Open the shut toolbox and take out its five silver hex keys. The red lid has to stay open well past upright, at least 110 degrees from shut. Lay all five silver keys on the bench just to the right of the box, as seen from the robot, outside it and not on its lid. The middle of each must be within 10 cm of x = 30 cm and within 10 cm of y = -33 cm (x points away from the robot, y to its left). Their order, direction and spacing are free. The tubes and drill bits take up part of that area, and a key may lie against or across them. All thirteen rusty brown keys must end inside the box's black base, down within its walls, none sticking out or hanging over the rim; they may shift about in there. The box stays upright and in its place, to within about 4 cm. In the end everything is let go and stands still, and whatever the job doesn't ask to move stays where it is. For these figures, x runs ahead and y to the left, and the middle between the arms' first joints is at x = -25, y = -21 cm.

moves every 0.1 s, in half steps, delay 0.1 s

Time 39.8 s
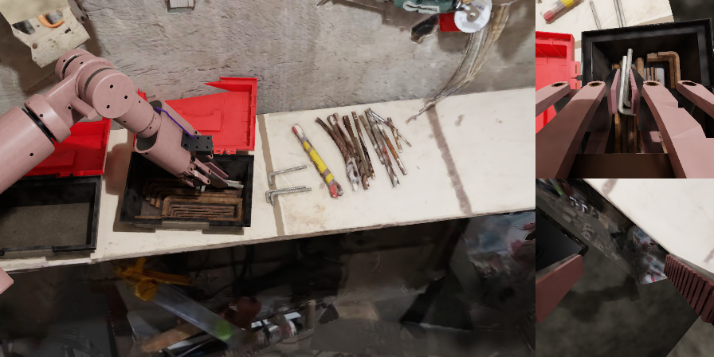C560 R615693345500597526571482568081e648662301 L483715374547588506496509401010e409644314

L504474500
L506474498504496500500
L506474500504494500500
L506476498504494500500
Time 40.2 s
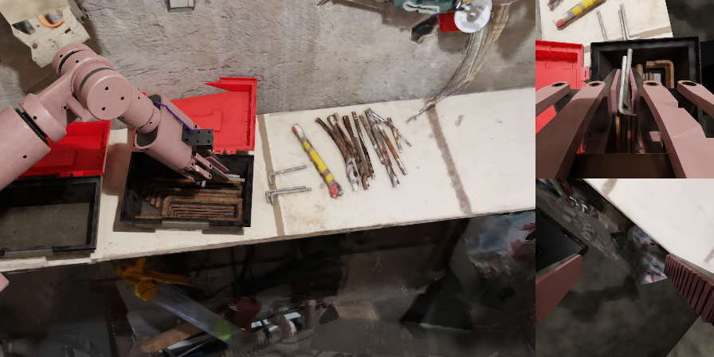C560 R615693345500597526571482568081e648662301 L484709374546588509500511401010e408644314

L508476498504492500500
L510478498504492500500
L510476498506490500500
L506486498504494500500
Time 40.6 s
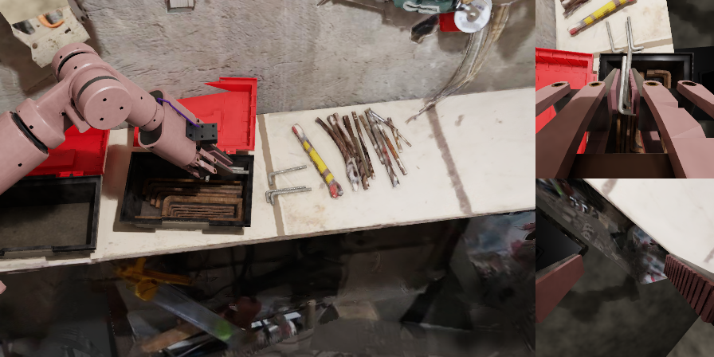C560 R615693345500597526571482568081e648662301 L486704374545588515506514401010e407646313

hold
hold
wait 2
L536506496500496500500e528500497
L617516484502488500500e589498490
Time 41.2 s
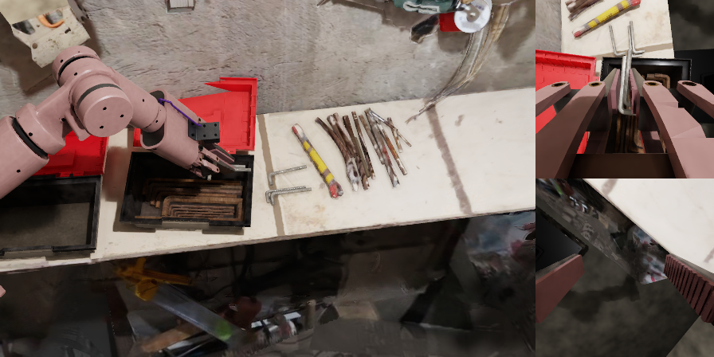C560 R615693345500597526571482568081e648662301 L487703374545588517509515402010e409646313

L678510465506488500500e631492478
L654496461508494498500e609488477
L571492477e547494486
L514498495
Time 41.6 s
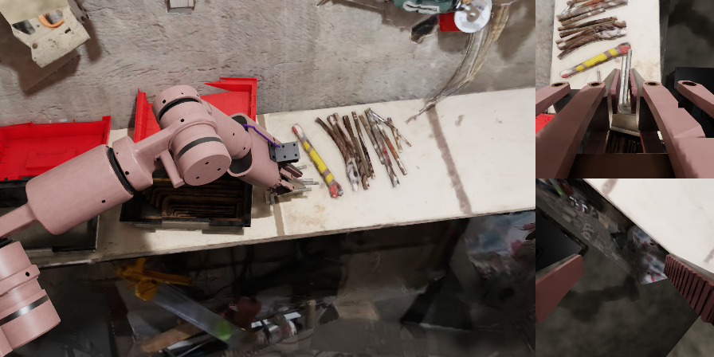C560 R615693345500597526571482568081e648662301 L516705368544587523516518403010e428645309

hold
hold
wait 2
L504510500
L508520498
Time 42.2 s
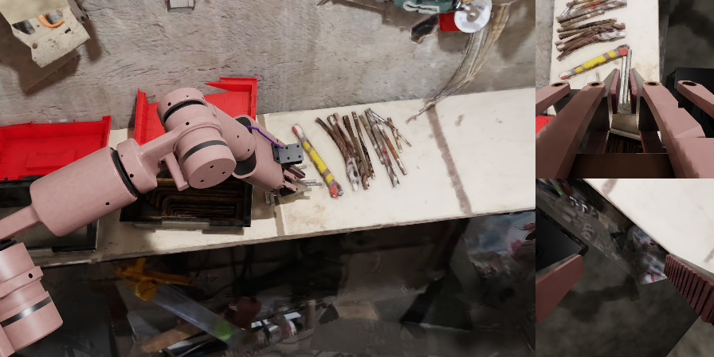C560 R615693345500597526571482568081e648662301 L516705368543587524516519403010e429645309

L510524496
L510526498
L508526498
L506526498
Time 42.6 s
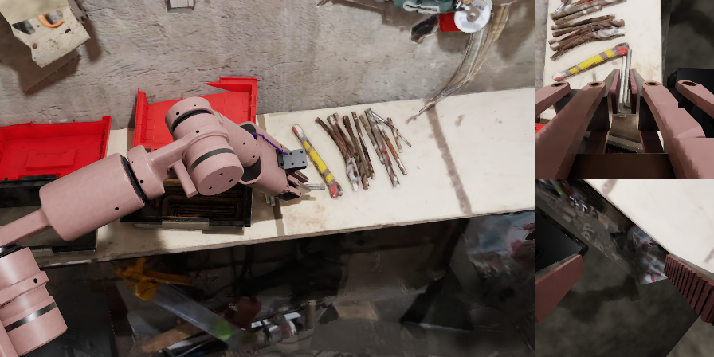C560 R615693345500597526571482568081e648662301 L518710368544587524516519403010e430646308

L504528498
L504528498
L504526498
L502526498
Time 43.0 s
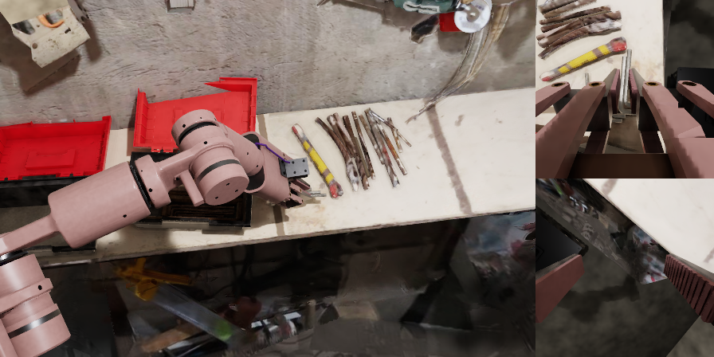C560 R615693345500597526571482568081e648662301 L519716368544587524516519403010e432647307

L502528498
L502528498
L500522500
L500516500
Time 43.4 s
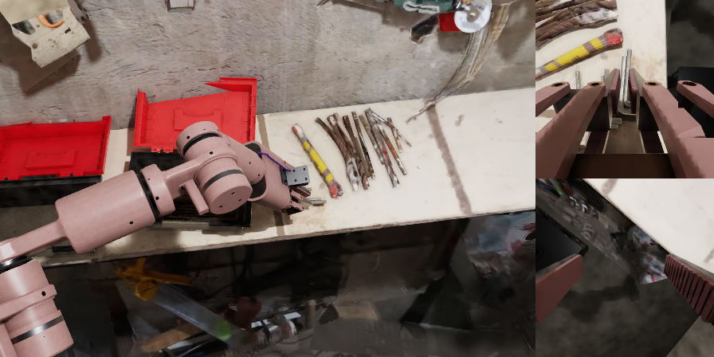C560 R615693345500597526571482568081e648662301 L519721368543587524516519403010e433648306

L500510500
L500508498
L500504498502500500514
L500502500502500500510
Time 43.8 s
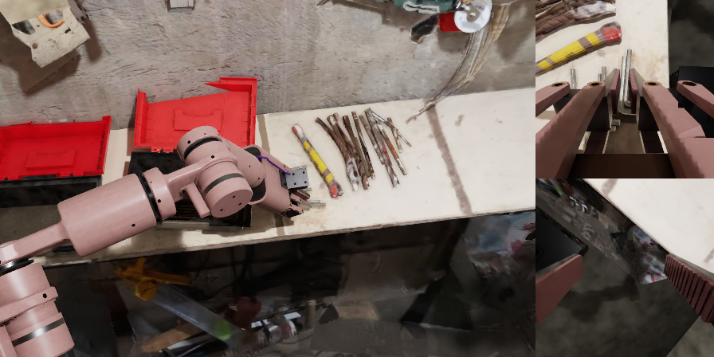C560 R615693345500597526571482568081e648662301 L519723368543587524516519403011e433649305

L500502500500500500507e496494506
Le498492508
hold
hold
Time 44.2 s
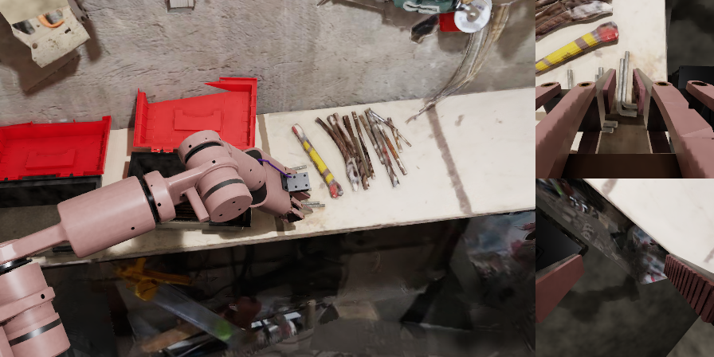C560 R615693345500597526571482568081e648662301 L519724367544587524515519403020e432649306

L500488500
L500476500
L500472500500500500540
L500472500500500500540
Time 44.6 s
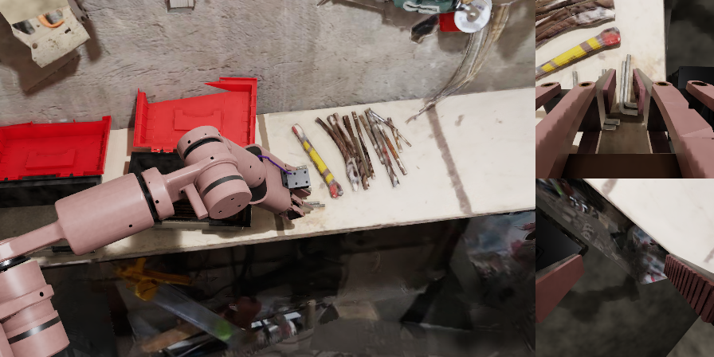C560 R615693345500597526571482568081e648662301 L519721367543587524515519403025e432648306

L502472500500500500529
L502472500500500500510
L500472502
L500472500
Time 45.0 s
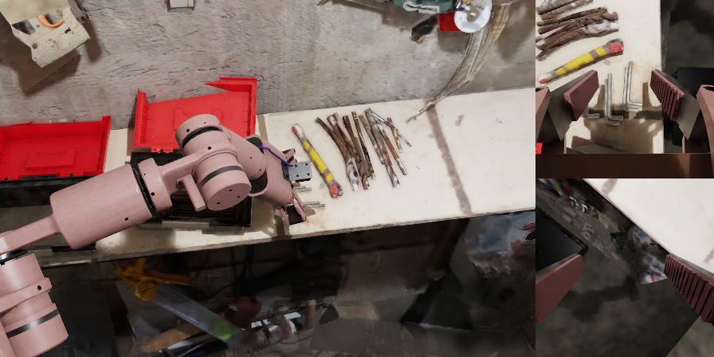C560 R615693345500597526571482568081e648662301 L520715367543587524515519403059e431647307

L500484500
hold
hold
hold
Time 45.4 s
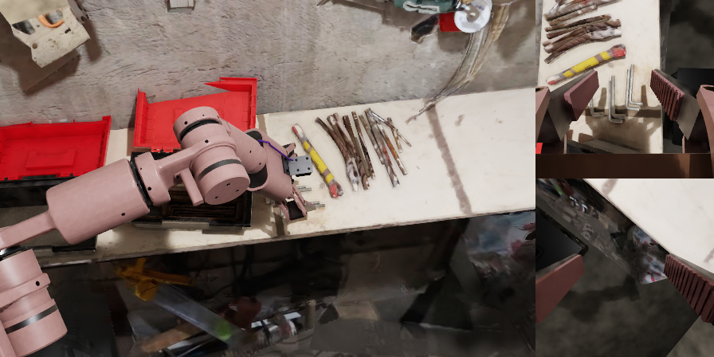C560 R615693345500597526571482568081e648662301 L520712367544587525516520403059e431646308

hold
L494490498498500502500e500494504
L482460491496502506500e497476514
L467424482493508512500e493456524
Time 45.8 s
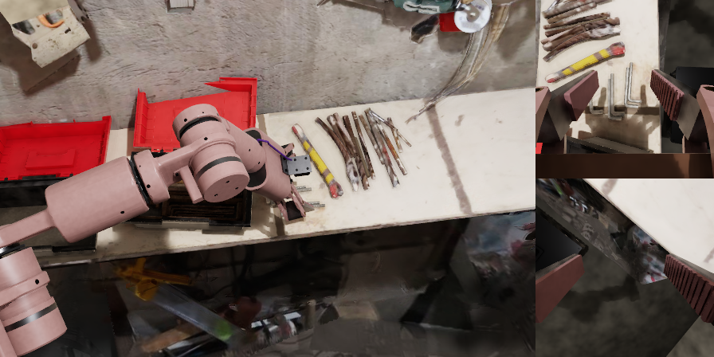C560 R615693345500597526571482568081e648662301 L518710366542588523515518403059e431644309

L455398476493512514500e491442530
L451390470493514514500e489438527
L453406470495514514500e491444522
L471438481498510510500e495462514
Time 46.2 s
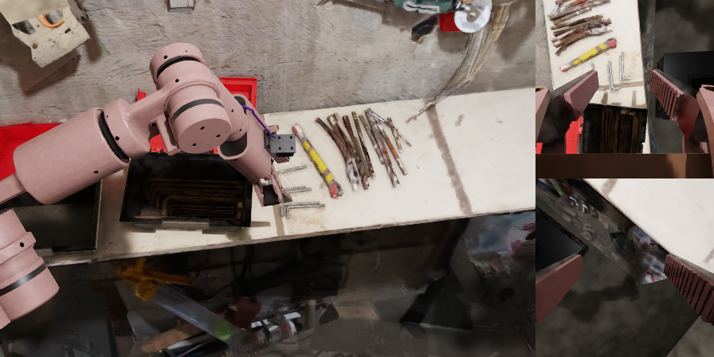C560 R615693345500597526571482568081e648662301 L509691360534593514505513401059e429634314

L488474493e498484506
L498494500
hold
hold
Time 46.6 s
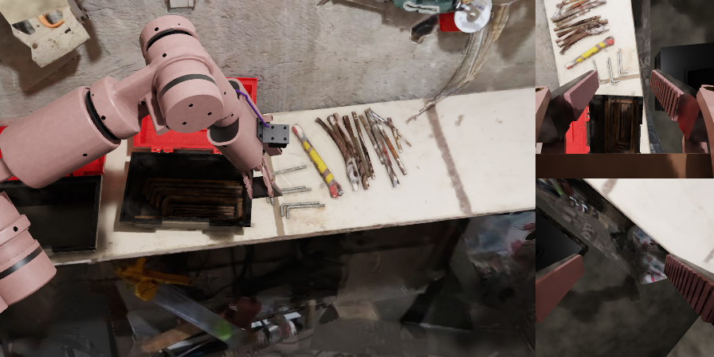C560 R615693345500597526571482568081e648662301 L506685359532594513501513401059e429629316

hold
hold
hold
hold
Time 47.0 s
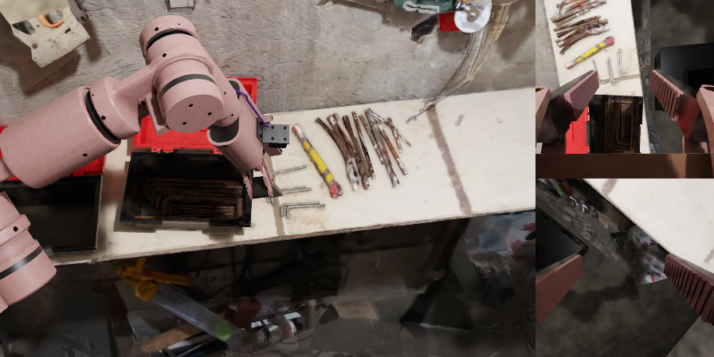C560 R615693345500597526571482568081e648662301 L506685359532594513501513401059e429629316

hold
hold
hold
hold
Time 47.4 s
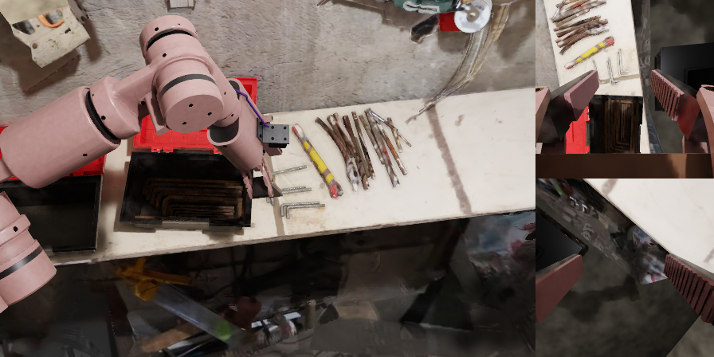C560 R615693345500597526571482568081e648662301 L506685359532594513501513401059e429629316

hold
hold
hold
hold
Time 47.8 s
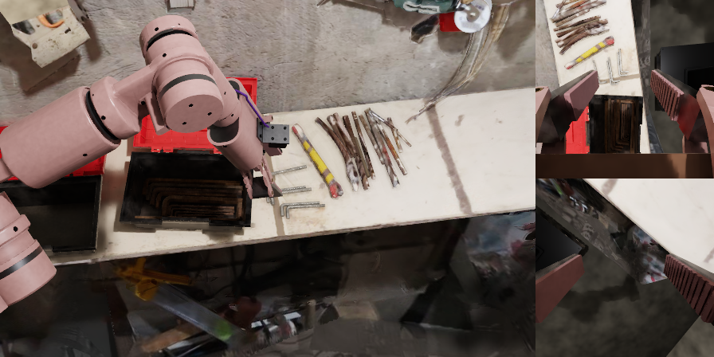C560 R615693345500597526571482568081e648662301 L506685359532594513501513401059e429629316

done
